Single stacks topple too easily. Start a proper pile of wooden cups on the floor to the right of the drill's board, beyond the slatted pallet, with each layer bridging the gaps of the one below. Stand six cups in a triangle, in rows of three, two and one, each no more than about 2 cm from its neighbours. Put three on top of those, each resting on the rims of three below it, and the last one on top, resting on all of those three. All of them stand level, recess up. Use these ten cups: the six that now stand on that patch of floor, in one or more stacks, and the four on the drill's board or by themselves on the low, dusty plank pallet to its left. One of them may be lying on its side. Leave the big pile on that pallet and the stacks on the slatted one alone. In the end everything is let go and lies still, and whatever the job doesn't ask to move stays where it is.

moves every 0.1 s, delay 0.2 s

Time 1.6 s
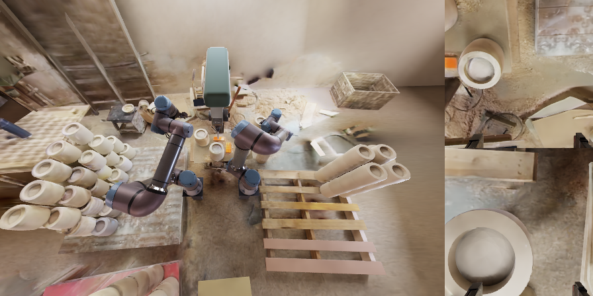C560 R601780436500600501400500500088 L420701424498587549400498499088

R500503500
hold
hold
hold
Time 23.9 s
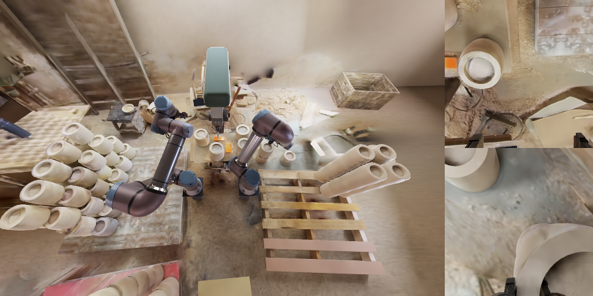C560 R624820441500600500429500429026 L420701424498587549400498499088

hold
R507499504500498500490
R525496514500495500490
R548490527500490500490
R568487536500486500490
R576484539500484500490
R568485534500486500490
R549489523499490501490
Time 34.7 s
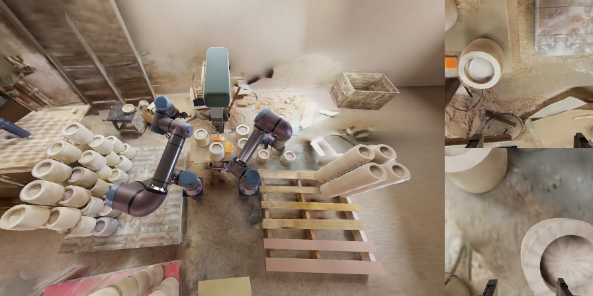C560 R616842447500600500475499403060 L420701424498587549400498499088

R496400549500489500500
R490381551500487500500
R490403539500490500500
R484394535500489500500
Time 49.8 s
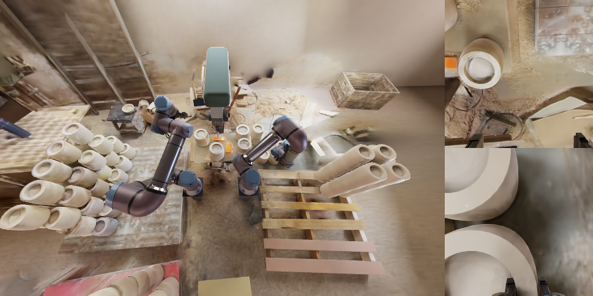C560 R646855415500600500474500403025 L420701424498587549400498499088

R501503503
R500503503
R500504503
R500503502
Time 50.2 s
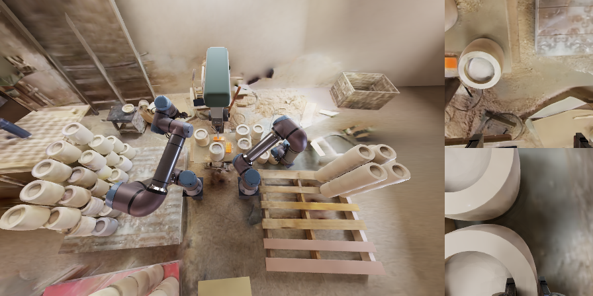C560 R646855416500600500474500403025 L420701424498587549400498499088

R500503502
R501502501
hold
hold
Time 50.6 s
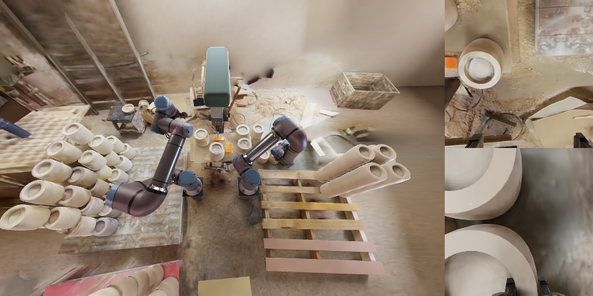C560 R646856416500600500474500403025 L420701424498587549400498499088

hold
R500501500500500500535
R500500500500500500535
R500500500500500500535
R500499500500500500535
R500493500500500500533
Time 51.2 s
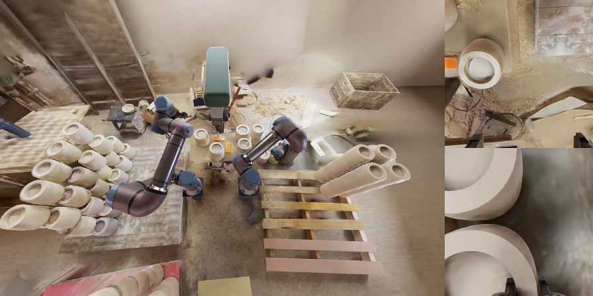C560 R646856417500600500474500403026 L420701424498587549400498499088

R500488499500500500516
R499482499
R499478499
R499476499
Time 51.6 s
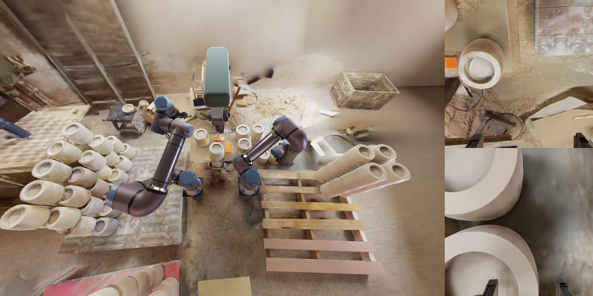C560 R647855417500600500474500403060 L420701424498587549400498499088

R499479499
R500484499
R500490500
R500494500
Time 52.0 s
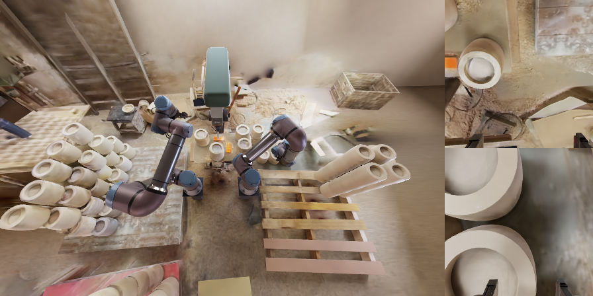C560 R647850417500600500474500403060 L420701424498587549400498499088

R499497500
R499498500
hold
hold
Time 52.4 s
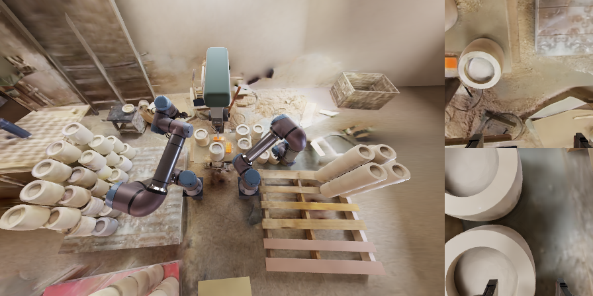C560 R647848417500600500474500403060 L420701424498587549400498499088

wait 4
R500498506500498500500
R500493526500493500500
R498483555500486500500
R492470590500477499500
R479454622500469499500
R479459604500474499500
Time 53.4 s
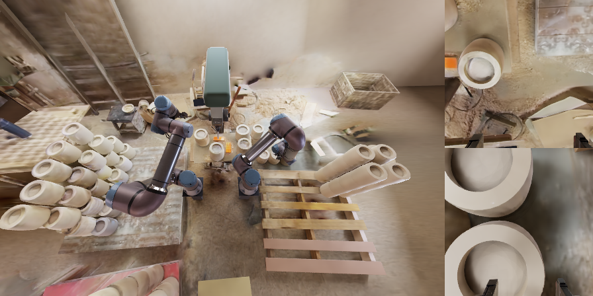C560 R646847422499600500479500402060 L420701424498587549400498499088

R463446621500470500500
R469458590500478500500
R450444607500473500500
R459456581500479500500
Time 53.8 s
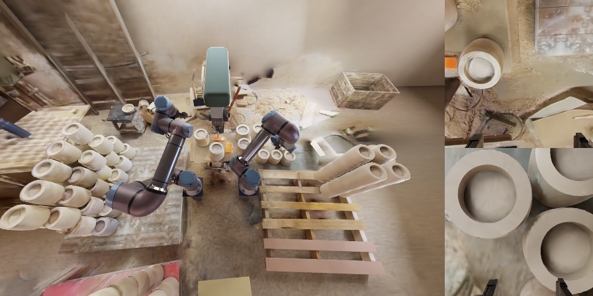C560 R641837448500600500502500400060 L420701424498587549400498499088

R439441597500474500500
R421430604500471500500
R432441584500476500500
R422436583500475500500
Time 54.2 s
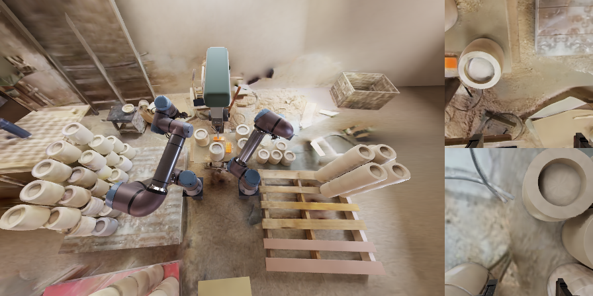C560 R630825471500600500522500402060 L420701424498587549400498499088

R423439571500477500500
R434448557500481500500
R451462540500486500500
R470476524501492500500
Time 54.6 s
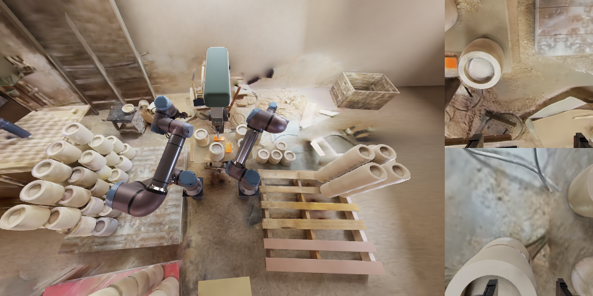C560 R613810491500600499542500409060 L420701424498587549400498499088

R484487513501495500500
R493493507
R497497504
R499498502
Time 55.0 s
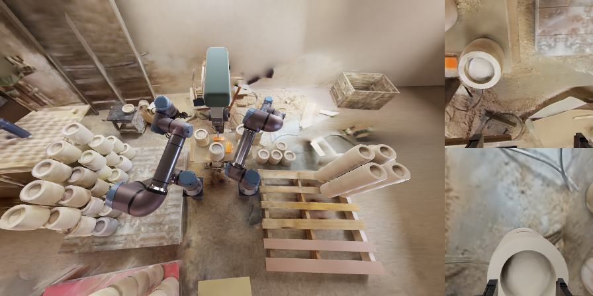C560 R603803499500600500550500413060 L420701424498587549400498499088

hold
hold
hold
hold
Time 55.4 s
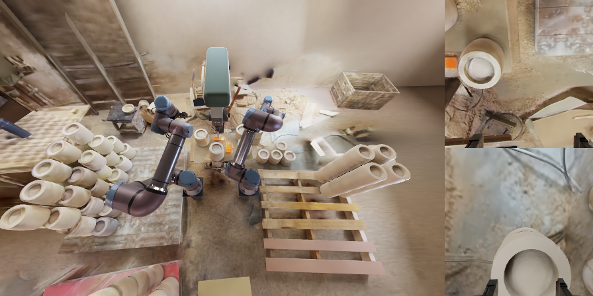C560 R603802499500600500551500414060 L420701424498587549400498499088

hold
R499506502
R497511503
R494517505
R492522505
R491524506
R492523506
R492524506
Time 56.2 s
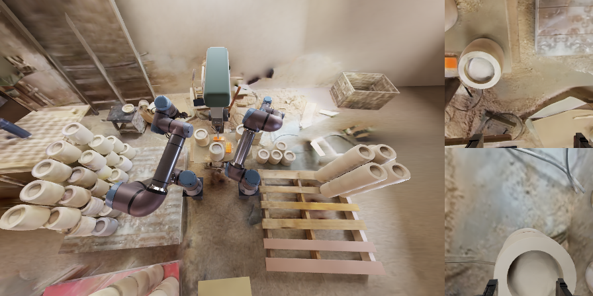C560 R602805501500600501551501414060 L420701424498587549400498499088

R492524506
R491525506
R491524505
R492523505
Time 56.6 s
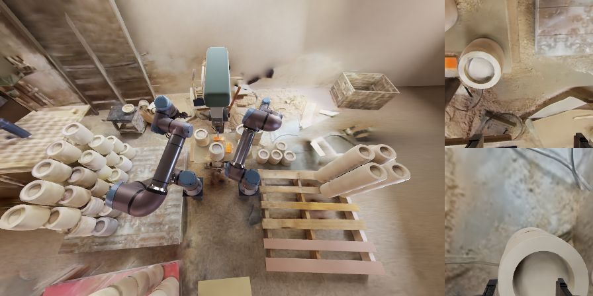C560 R600810502500600501551501414060 L420701424498587549400498499088

R492522505
R493520504
R494518504
R494517503
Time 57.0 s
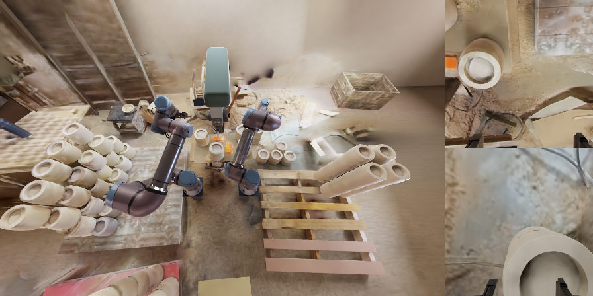C560 R598815504500600501551501414060 L420701424498587549400498499088

R495515503
R495514502
R496513502
R496513502
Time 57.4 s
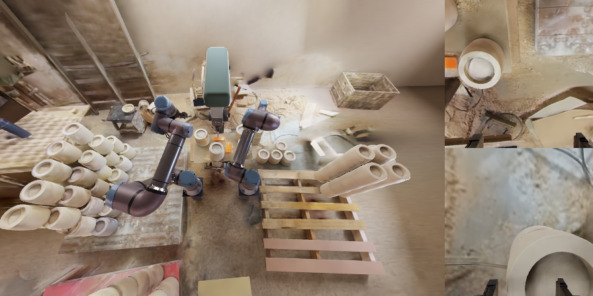C560 R597818505500600501551501414060 L420701424498587549400498499088

R496512502
R496511501
R497510501
R497509501
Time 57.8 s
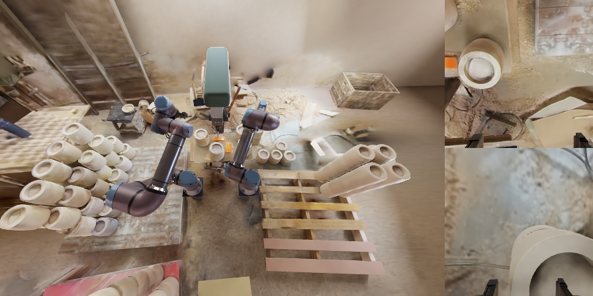C560 R596820505500600501551501414060 L420701424498587549400498499088

R497509501
R497508501
R498508500
R498508500
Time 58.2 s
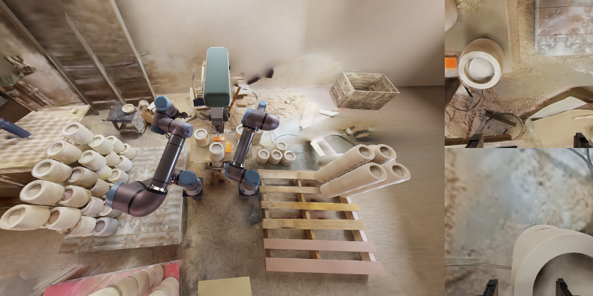C560 R596822506500600501551501414060 L420701424498587549400498499088

R498507500
R498507500
R498507500
R498507500
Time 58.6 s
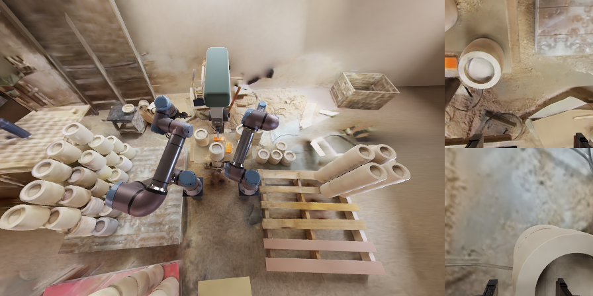C560 R595823506500600501551501414060 L420701424498587549400498499088

R498507500
R498507500
R497507500
R498507500
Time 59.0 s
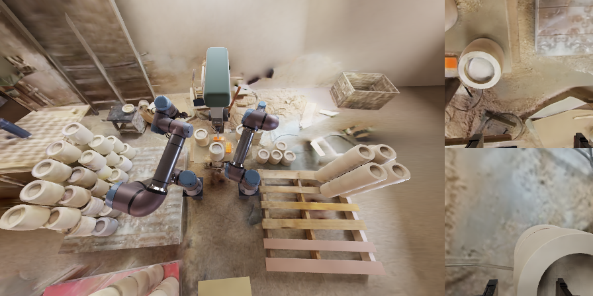C560 R595824506500600501551501414060 L420701424498587549400498499088

R498506500
R498505500
R499504499
R499504499
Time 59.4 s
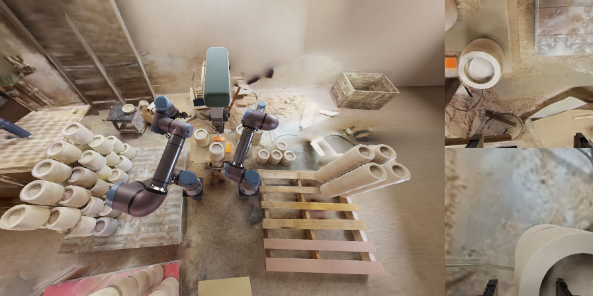C560 R595824507500600501551501414060 L420701424498587549400498499088

R499503499
R499503499
hold
hold
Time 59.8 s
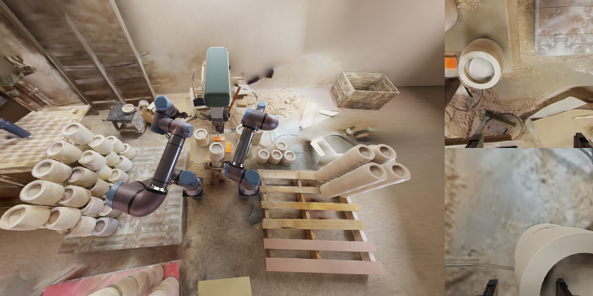C560 R594825507500600500551501414060 L420701424498587549400498499088

hold
hold
hold
R500499500500500500460
R500499500500500500460
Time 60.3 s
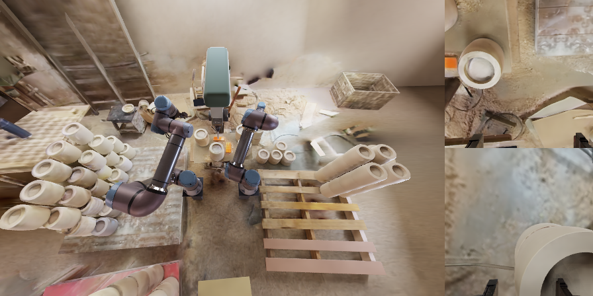C560 R594826507500600500551500414060 L420701424498587549400498499088

R500499500500500500460
hold
R500499500500500500460
R500499500500500500465
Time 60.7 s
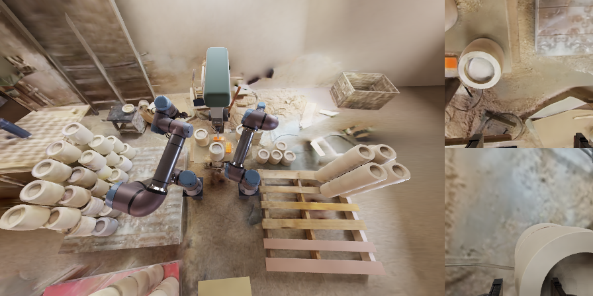C560 R594826507500600500551500414043 L420701424498587549400498499088

R500493500500500500475
R500487500500500500475
R501481500500500500475
R501480501
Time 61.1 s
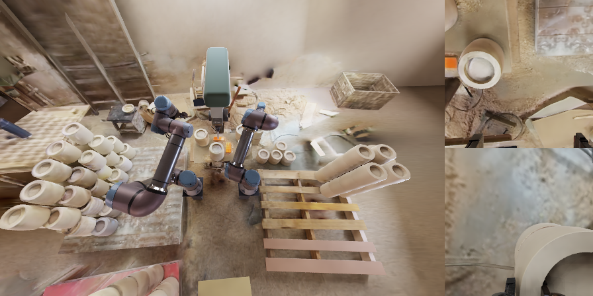C560 R594826506500600500551500414025 L420701424498587549400498499088

R501484502
R501489502
R501493502
R501495502
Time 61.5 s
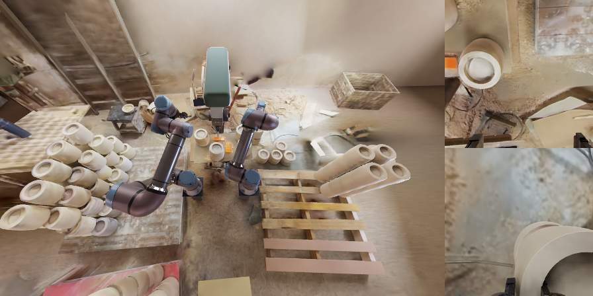C560 R594822506499600499551500414025 L420701424498587549400498499088

R501496502
R501497502
R501498502
R501499501
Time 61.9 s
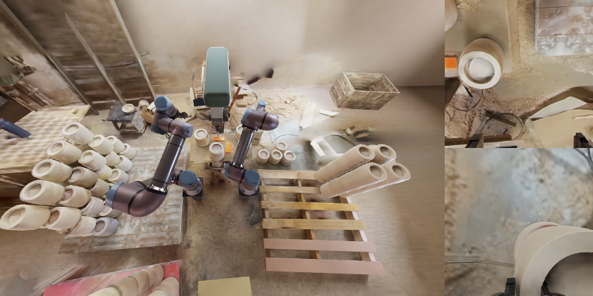C560 R594821506500600500551500414025 L420701424498587549400498499088

hold
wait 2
R518498485500501500490
R553495449500503500490
R583491411500505500490
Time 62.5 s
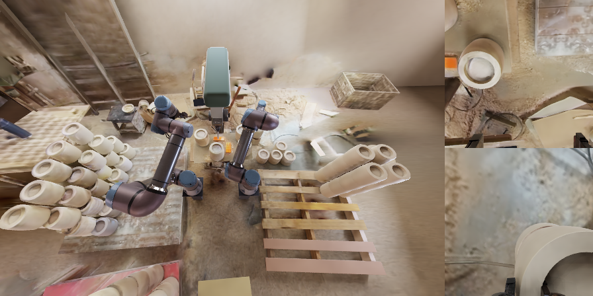C560 R594820507500600500551500414025 L420701424498587549400498499088

R575493417500505500490
R568493417500504500490
R543496442
R526498462
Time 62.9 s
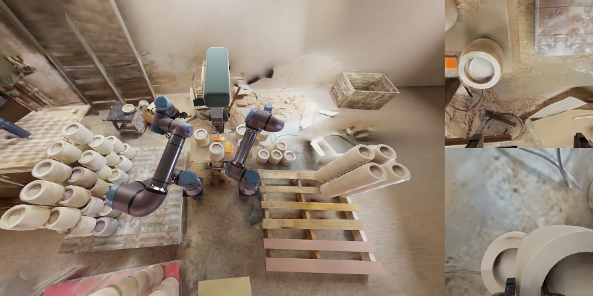C560 R610819492500600500548500412025 L420701424498587549400498499088

R513499478
R506500489
R502501495
hold
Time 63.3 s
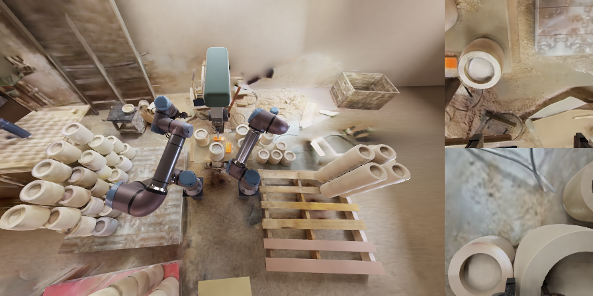C560 R618818480500600501547500411025 L420701424498587549400498499088

R498501502
R497501504
R497500504
R497500504
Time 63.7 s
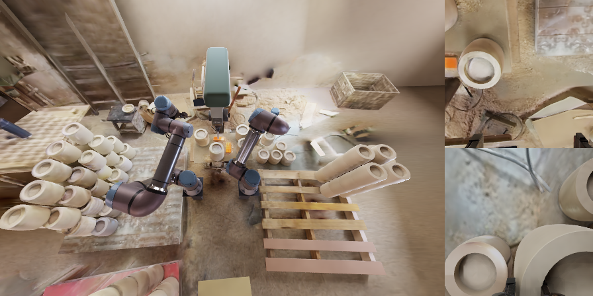C560 R619818479500600500546500411025 L420701424498587549400498499088

R498501503
R499502501
hold
hold
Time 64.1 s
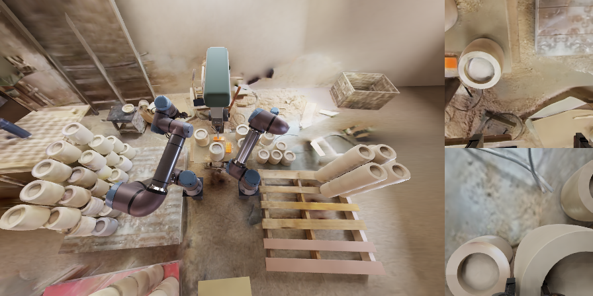C560 R618817480500600501547501412025 L420701424498587549400498499088

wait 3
R506510499500504500490
R518537499500515500490
R532571497500527500490
R543602493500539500490
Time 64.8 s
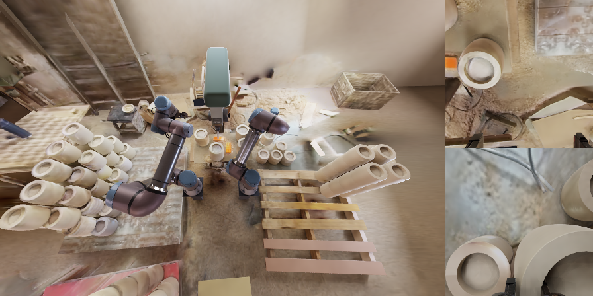C560 R619819480500600500546500411025 L420701424498587549400498499088

R547616489500543500490
R536593490500535500490
R528576489500528500490
R517548493500518500490
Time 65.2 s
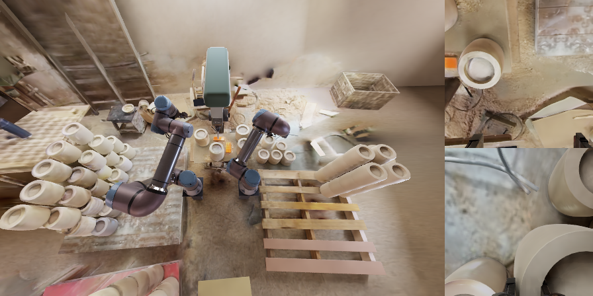C560 R627839478500600500520500402025 L420701424498587549400498499088

R510528495500511500490
R506515498500506500490
R503507499
R502503500
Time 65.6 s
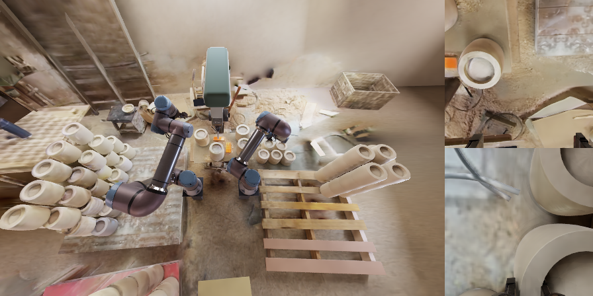C560 R632853476500600500502500400025 L420701424498587549400498499088

hold
hold
hold
hold
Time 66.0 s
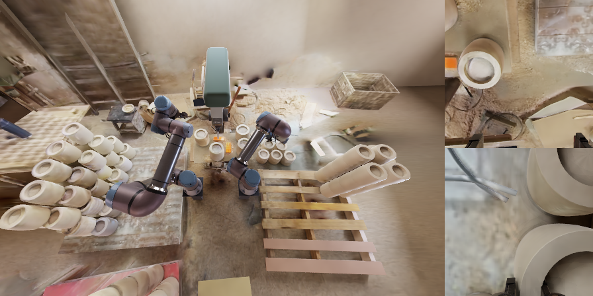C560 R633854476500600500500500400025 L420701424498587549400498499088

hold
R500500499
R500501498
R501502498
R501503497
R501504496
R500504496
R500504496
R500504496
R501504496
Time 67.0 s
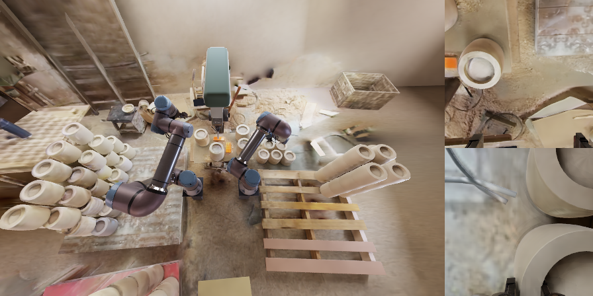C560 R633855476500600500500500400025 L420701424498587549400498499088

R501504496
R501504496
R500504496
R500504496
